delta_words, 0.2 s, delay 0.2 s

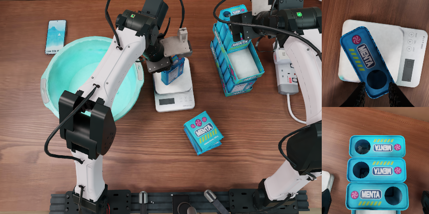R 230 664 459, -18 80 57, 96 0 29, 88. L 4 748 375, 33 94 8, 22 0 -98, 22. Camera 903, -2 95 30, 100 2 0

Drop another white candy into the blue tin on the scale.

R right 0 open 1 L left 18 up 34 away 7 tipaway 3 ccw 4 close 1
